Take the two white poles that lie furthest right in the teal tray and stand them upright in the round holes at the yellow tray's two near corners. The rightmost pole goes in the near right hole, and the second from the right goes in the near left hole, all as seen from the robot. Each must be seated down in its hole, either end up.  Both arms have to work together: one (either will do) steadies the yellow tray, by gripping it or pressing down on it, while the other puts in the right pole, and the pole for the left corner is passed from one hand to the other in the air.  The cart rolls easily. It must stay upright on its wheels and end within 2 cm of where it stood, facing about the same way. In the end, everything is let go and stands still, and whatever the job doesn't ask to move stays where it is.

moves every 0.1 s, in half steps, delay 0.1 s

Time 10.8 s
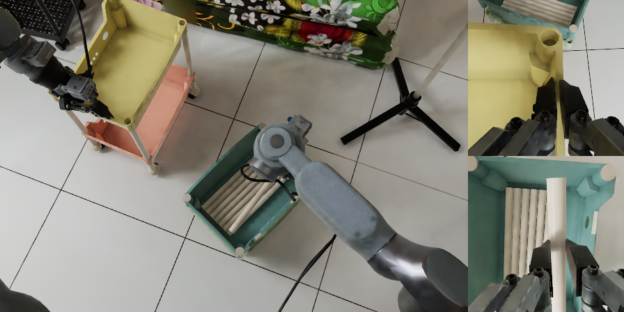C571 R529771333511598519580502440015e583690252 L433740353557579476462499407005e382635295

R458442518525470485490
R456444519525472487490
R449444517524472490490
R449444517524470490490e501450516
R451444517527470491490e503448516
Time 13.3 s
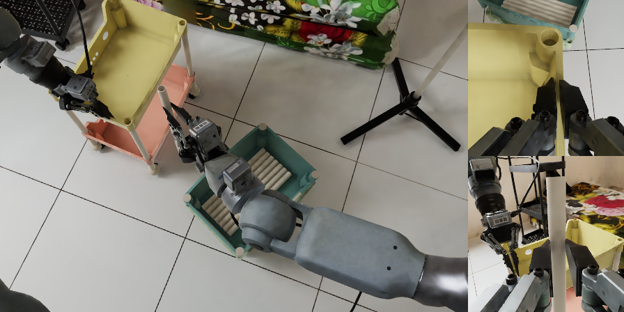C571 R468698343438509578578503562015e596671248 L433740353557579476462499407005e382635295

R467456496521476518490
R466454499523476518490e486534503
R457458504521476518490e472542511
R455462511520480521490
R468480517513490515490
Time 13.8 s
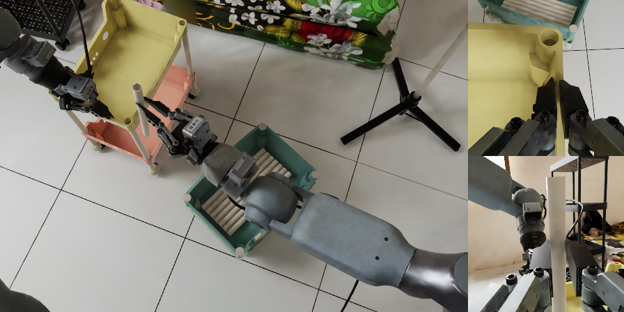C571 R457687340422484560561501579015e593678249 L433740353557579476462499407005e382635295

R484500520506498506490
R491502518504500505490
R490500514e481532500
R489500512503500503490e482534498
R491500511504502505490
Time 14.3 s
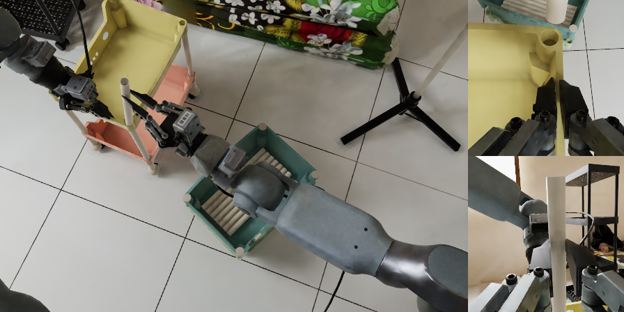C571 R452686343421476557558500581015e586684253 L433740353557579476462499407005e382635295

R491500511504502505490
R495500510
R498498507
R501496504e498512494
R501494502e498512494
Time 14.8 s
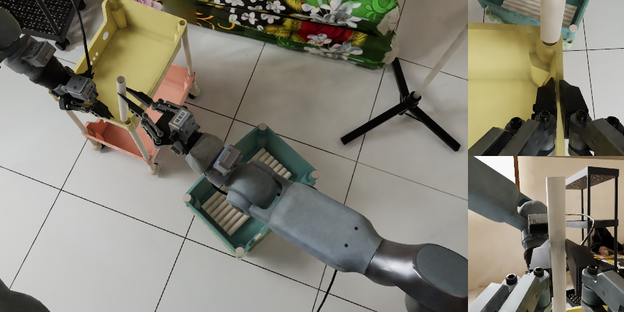C571 R450687345422474557559500581015e583688253 L433740353557579476462499407005e382635295

R503496503
R503496503
R503498503
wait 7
R504508499
R508516497
R508518497
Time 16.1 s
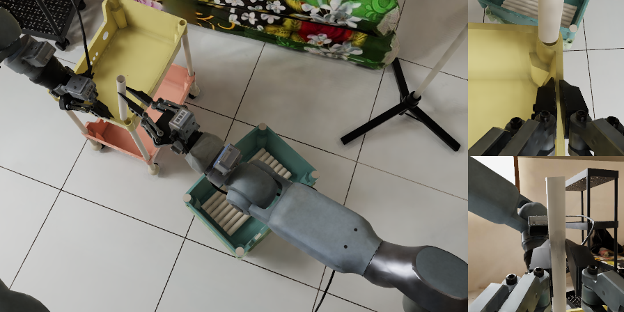C571 R451687345422473557559500581015e583690252 L433740353557579476462499407005e382635295

R504516499e498522488
R499514498e496524489
R503512501
R506508498
R507504496
